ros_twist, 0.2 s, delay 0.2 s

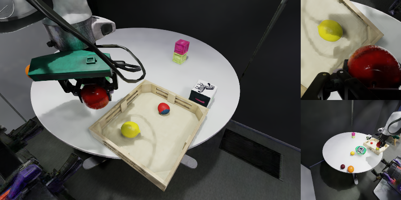R 422 -135 142, 0 -3 -100, -64 77 -2, 72. Camera 246 -426 462, 59 37 -72, 55 -83 2

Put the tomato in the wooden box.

twist: {linear: {x: 0.048, y: -0.256, z: -0.083}, angular: {x: 0.00, y: -0.01, z: 0.00}}
gripper: {position: 0.032}
